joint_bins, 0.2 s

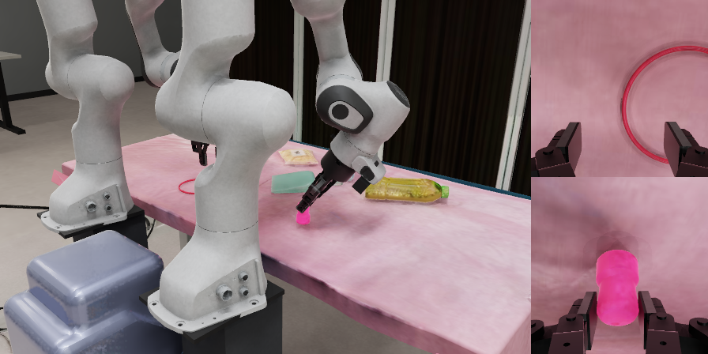R joints 14 -1 -18 -161 48 134 -20, 291 -179 63, -19 55 -82, -95 -32 0, 27. L joints 9 -11 -18 -171 -10 160 36, 318 217 74, 1 0 -100, -99 -16 -1, 55. Camera -496 -880 517, 64 68 -35, 73 -69 -1

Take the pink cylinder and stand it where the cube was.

128 128 128 128 128 128 128 0 128 128 128 128 128 128 128 165
